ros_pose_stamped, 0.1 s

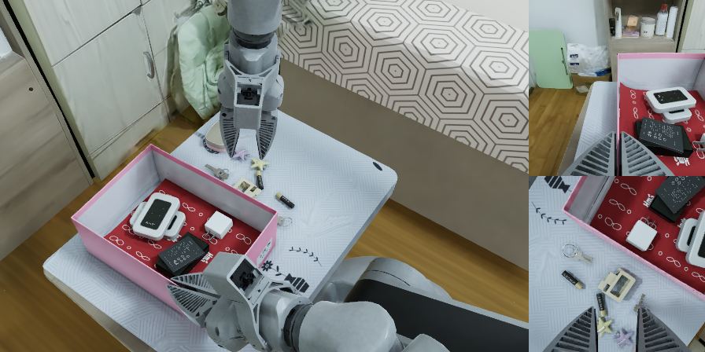R 569 -14 129, 5 3 -100, 82 56 6, 45. L 497 249 101, 85 6 -52, 7 -100 0, 4. Camera 191 442 787, 37 -50 -78, -80 -60 0
right_pose: {position: {x: 0.5692, y: -0.0137, z: 0.1288}, orientation: {x: 0.466, y: 0.884, z: 0.025, w: 0.018}}
right_gripper: {position: 0.0448}
left_pose: {position: {x: 0.4967, y: 0.2489, z: 0.1007}, orientation: {x: -0.872, y: -0.032, z: -0.488, w: 0.017}}
left_gripper: {position: 0.0038}

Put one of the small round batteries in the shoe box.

right_pose: {position: {x: 0.5700, y: -0.0319, z: 0.0998}, orientation: {x: 0.416, y: 0.909, z: 0.013, w: 0.006}}
right_gripper: {position: 0.0464}
left_pose: {position: {x: 0.4968, y: 0.2489, z: 0.1007}, orientation: {x: -0.872, y: -0.031, z: -0.488, w: 0.018}}
left_gripper: {position: 0.0000}
